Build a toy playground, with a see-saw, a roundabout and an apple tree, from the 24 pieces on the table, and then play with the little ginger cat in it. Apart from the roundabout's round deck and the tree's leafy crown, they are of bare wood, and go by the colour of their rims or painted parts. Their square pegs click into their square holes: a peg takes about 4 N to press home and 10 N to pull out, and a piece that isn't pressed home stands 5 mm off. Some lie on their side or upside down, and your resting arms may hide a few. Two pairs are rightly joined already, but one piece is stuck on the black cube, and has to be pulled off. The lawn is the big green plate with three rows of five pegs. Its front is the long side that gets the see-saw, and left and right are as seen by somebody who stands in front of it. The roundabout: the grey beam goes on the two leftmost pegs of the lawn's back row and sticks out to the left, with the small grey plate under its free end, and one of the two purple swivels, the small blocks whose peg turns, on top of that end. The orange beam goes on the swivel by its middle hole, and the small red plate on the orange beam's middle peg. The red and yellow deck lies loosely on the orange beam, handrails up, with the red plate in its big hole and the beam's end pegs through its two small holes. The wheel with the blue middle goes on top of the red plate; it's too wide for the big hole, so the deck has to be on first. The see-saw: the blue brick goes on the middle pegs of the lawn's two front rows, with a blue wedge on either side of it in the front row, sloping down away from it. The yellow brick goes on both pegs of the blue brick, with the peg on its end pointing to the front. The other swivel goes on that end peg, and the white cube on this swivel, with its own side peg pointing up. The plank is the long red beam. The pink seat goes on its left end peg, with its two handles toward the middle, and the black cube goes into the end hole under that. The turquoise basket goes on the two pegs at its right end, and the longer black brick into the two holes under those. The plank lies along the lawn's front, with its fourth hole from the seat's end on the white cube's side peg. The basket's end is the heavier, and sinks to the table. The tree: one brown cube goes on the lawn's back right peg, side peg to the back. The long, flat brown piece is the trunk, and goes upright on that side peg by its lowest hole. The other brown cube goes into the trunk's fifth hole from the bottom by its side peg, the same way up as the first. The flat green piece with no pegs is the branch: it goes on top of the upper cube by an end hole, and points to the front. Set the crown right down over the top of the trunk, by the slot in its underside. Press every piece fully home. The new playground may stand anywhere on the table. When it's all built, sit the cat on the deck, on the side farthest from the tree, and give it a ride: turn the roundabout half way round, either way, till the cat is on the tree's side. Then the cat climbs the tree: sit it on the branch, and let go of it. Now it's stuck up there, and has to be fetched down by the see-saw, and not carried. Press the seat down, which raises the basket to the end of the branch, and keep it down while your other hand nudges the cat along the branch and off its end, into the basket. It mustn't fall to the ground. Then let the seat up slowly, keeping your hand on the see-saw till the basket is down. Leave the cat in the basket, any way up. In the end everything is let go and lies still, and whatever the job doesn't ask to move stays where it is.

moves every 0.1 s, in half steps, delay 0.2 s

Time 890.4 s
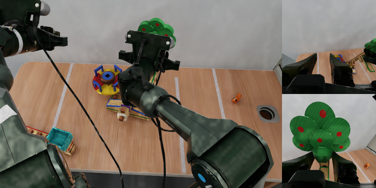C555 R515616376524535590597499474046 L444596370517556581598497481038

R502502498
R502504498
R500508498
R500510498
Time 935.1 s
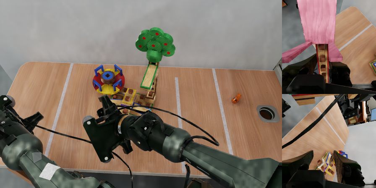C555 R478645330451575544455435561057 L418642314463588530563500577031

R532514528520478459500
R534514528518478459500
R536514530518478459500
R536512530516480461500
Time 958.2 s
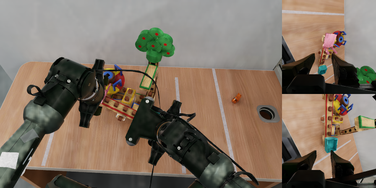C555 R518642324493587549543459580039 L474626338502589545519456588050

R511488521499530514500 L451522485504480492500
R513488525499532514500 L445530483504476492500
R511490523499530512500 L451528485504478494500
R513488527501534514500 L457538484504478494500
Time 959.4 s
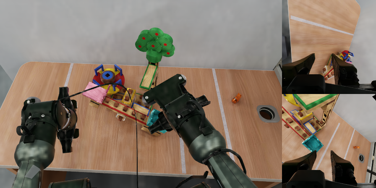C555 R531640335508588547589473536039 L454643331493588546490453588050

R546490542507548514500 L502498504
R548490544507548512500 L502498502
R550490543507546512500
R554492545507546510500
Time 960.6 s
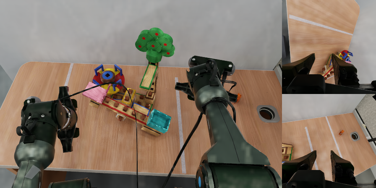C555 R557643352528588538590489458039 L455642331494588547489452587050

R583518546510544503500
R564512537508532504500
R564516535508528502500
R568522534508530502500
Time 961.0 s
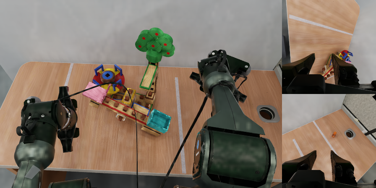C555 R569646359535588533577494437039 L455642331494588547489452587050

R570524534508528502500
R568526532508528502500
R560526529506522502500
R553524525506518502500
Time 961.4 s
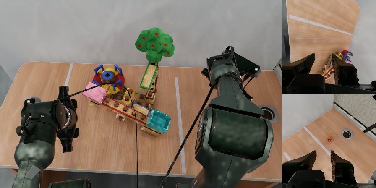C555 R578651363538587530566497425039 L455642331494588547489452587050

R545520522506516500500
R537512518504512500500
R531510514504510500500
R527508513504506500500
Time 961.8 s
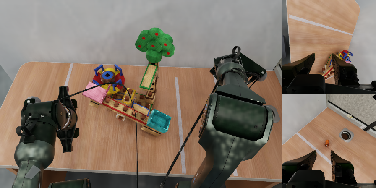C555 R585656366540587528559499419039 L455642331494588547489452587050

R525508511504506498500
R523506511
R523506511502504498500
R523506511502504500500
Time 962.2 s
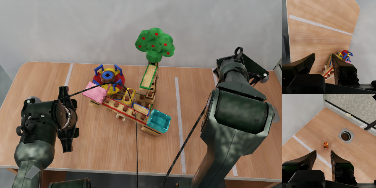C555 R588659366541587527556499417039 L455642331494588547489452587050

R520504509
R516500507
R510496507
R508494506
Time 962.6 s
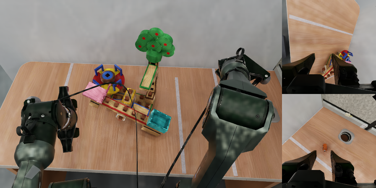C555 R590660367541587526555499416039 L455642331494588547489452587050

R508494506
R506496504
R504498504
hold
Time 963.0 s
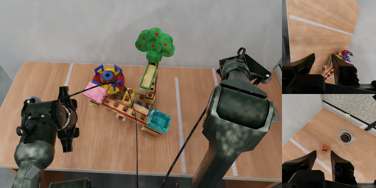C555 R591660367541587527554500416039 L455642331494588547489452587050

hold
hold
hold
R504514504
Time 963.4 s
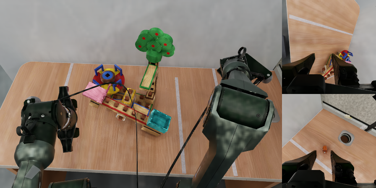C555 R591660368541587527555500416039 L455642331494588547489452587050

R510526505
R512528507
R512526507
R512520507
R510516507
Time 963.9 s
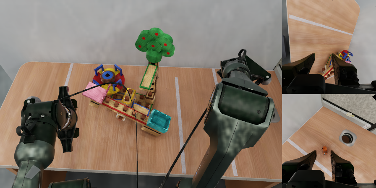C555 R592664369540587527555500416039 L455642331494588547489452587050

R510514505
R510510505
R510510505
R510510505
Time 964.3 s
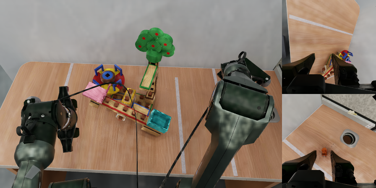C555 R593667370540588527555500416039 L455642331494588547489452587050

R508508504
R506506504
R504502502
R502498502502502498461
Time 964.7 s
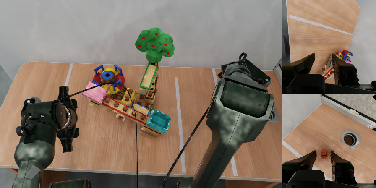C555 R594669370540588527555500416039 L455642331494588547489452587050

R502498500502502498461
R502498500502502498475
R500498500500500498485
R500500500500500498485
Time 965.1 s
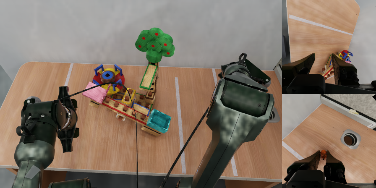C555 R595669370541587527554501416016 L455642331494588547489452587050

R500500498500500500485
hold
hold
hold
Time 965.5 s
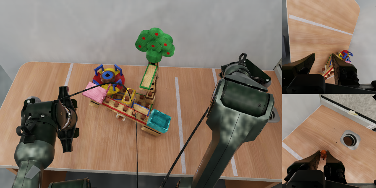C555 R595668371542587527554500416016 L455642331494588547489452587050

hold
R496476500
R494452502498498500490
R488428499498498498490
R484410499500498496490
R465402490502496498490
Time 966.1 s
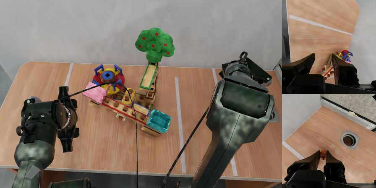C555 R595664370542587527554500416016 L455642331494588547489452587050

R451398481504492500490
R432398466504488502490
R420400456504486502490
R407416443502482504490
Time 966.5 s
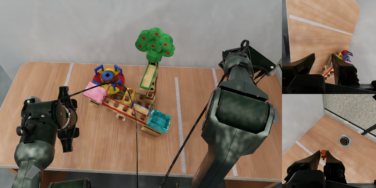C555 R588648368542585531557501418016 L455642331494588547489452587050

R400428435502480504490
R407448439502480504490
R415460446502480504490
R421468450500480504490
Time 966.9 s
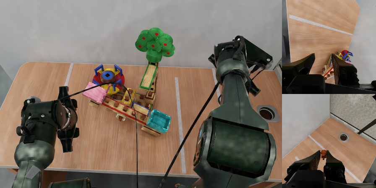C555 R574634360538584538565505424016 L455642331494588547489452587050

R446480465498486504490
R444484467500484504490
R434486467500480504490
R422482460500474504490
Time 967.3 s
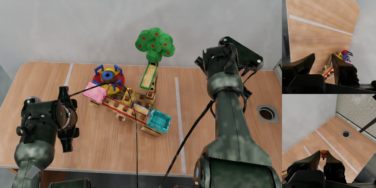C555 R564629354533584543572507431016 L455642331494588547489452587050

R442488471500482504490
R441488475500480504490
R431486478500476504490
R429486478500474504490
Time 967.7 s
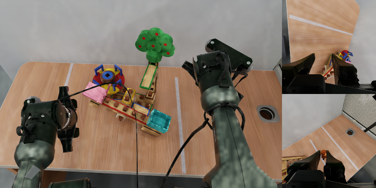C555 R553626350526584548579510440016 L455642331494588547489452587050

R423482486500472504490
R420480496500470502490
R428482500500472502490
R429474512502474502490
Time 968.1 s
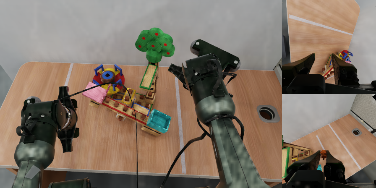C555 R541624348517584552587511453016 L455642331494588547489452587050

R425470522504476502490
R419470528502474502490
R416476534500476502490
R418478538500480500490
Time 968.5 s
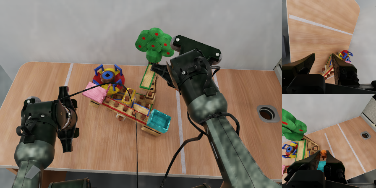C555 R529619350508583556593513467016 L455642331494588547489452587050

R436484531500484500490
R438486531500486500490
R438486535500488498490
R428488540500488498490
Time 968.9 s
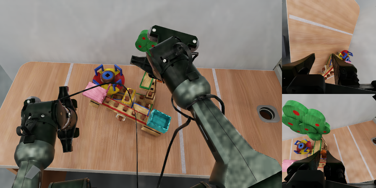C555 R517617356502582557596514477016 L455642331494588547489452587050

R424490542500486498490
R424496544500488496490
R424498544500488496490
R444500533500492496490
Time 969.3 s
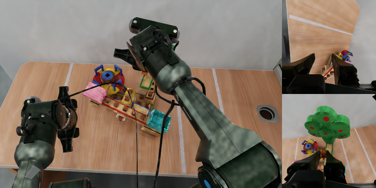C555 R505616363498582557598513485016 L455642331494588547489452587050

R444502533500492496490
R438506535500492496490
R448506531500494498490
R444512531500494496490
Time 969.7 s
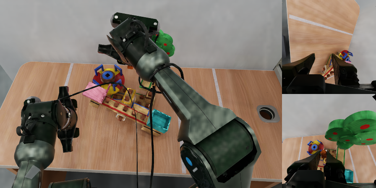C555 R494617368496583556599512490016 L455642331494588547489452587050

R440514533500494496490
R436518533500494496490
R437520529500494496490
R447522527
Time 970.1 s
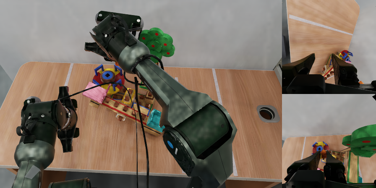C555 R484620374494583555599511494016 L455642331494588547489452587050

R453520524500496496490
R455522522
R453526522500496494490
R449538521498496494490
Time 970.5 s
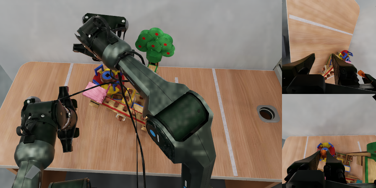C555 R476625378494584555600509496016 L455642331494588547489452587050

R449542521498496492490
R455542518496496492490
R465536512496498494490
R474530507498498494490
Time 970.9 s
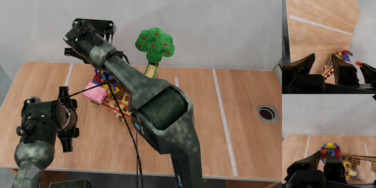C555 R467632381495585553600506499016 L455642331494588547489452587050

R480526505498500494490
R484520505
R488514505498500496490
R494508502
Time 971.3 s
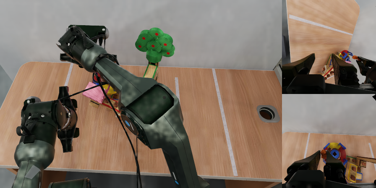C555 R464638382497586551600503500016 L455642331494588547489452587050

R496506500
R496508498498500496490
R494512498
R494516498498498494490
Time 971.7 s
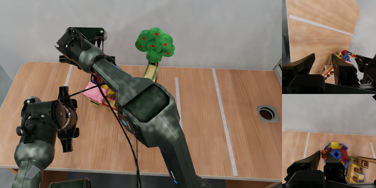C555 R463639382498586550600502500016 L455642331494588547489452587050

R496510498
hold
hold
hold
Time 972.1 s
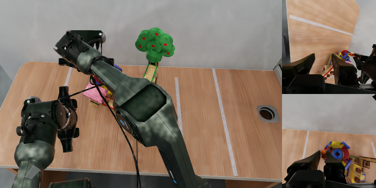C555 R462642381499587549600501501016 L455642331494588547489452587050

hold
R500508500
R498520500
R498528500
R498534500
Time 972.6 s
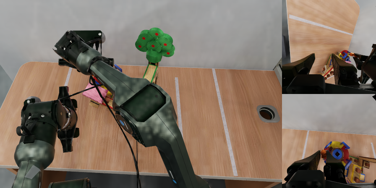C555 R462642381500587550600500501016 L455642331494588547489452587050

R498532500
R498528500
R498524500
R498524500
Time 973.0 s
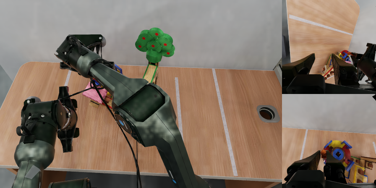C555 R462646381500587549600500501016 L455642331494588547489452587050

R498522500
R498522500
R498516500
R498510500
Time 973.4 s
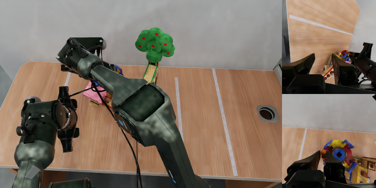C555 R462649381500587549600500501016 L455642331494588547489452587050

R498508500
R498506498
R498506498
R500506498
R500506500
hold
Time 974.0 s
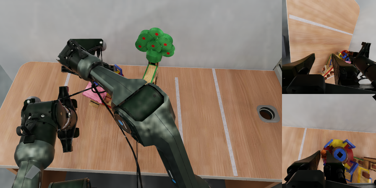C555 R462650381500587549600500501016 L455642331494588547489452587050

hold
hold
hold
R500500500500500502514
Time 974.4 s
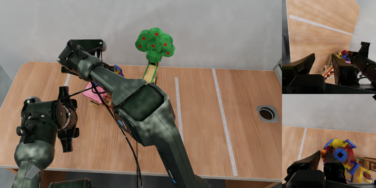C555 R462650381500587549600500501016 L455642331494588547489452587050

R500500500500500502510
R500500500500500500507
hold
hold
hold
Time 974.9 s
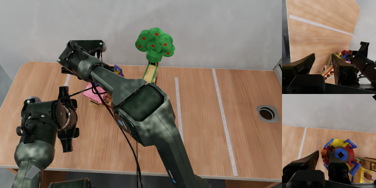C555 R462651381499587549600500502025 L455642331494588547489452587050

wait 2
R501474486
R503452474
R502438468
R500432468502500504500
R507424478507498510500
R513418487509498514500
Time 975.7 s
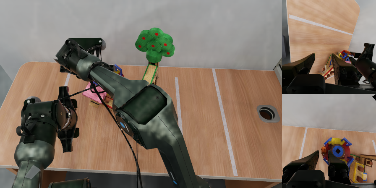C555 R462644378500587550600499501025 L455642331494588547489452587050

R525416489511496513500
R536420490511494511500
R540430492509494510500
R546434494509494510500
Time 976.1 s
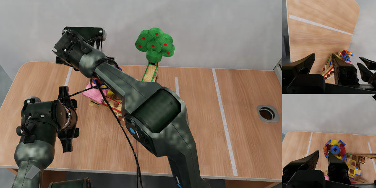C555 R465630375494583555600506503025 L455642331494588547489452587050

R554438493509494510500
R550448493508494508500
R554450493508494508500
R558452491510494507500
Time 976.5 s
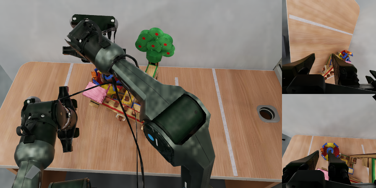C555 R473619375489580559599510505025 L455642331494588547489452587050

R544466492506496506500
R546468490508496504500 L501476510508504502460
R551468487508494504500 L503452518516508505460
R561468483510494503500 L506432534518516509464
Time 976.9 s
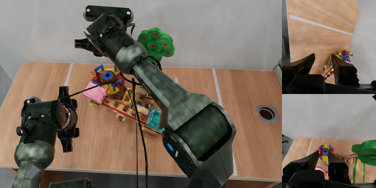C555 R482612373486577562599512507025 L455642331494588548489452587036

R565468483510494503500 L508424542517524511484
R547476486508496502500 L508440536511522511500
R547482486508496502500 L512448541505528512500
R553484481508496502500 L515454549501534514500
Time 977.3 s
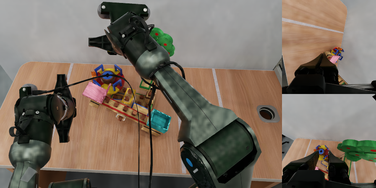C555 R492607371484574566599513509025 L455629337494580559499441580000

R543488486508496502500 L514466541499530512500
R547488482508496500500 L516470547497534514500
R553490477508496498500 L519474557493536514500
R566498468510498495500 L524478567491542517500
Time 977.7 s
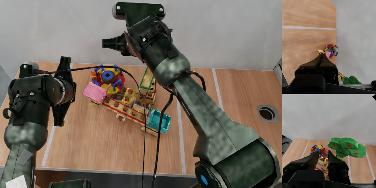C555 R500605368484571568599512511025 L456622345498579561515440578000

R572504464510498495500 L524482569491542517500
R555504471508498498500 L521494551493534512500
R551514471506498496500 L521498549493534512500
R552524467506498494500 L523504555491536513500
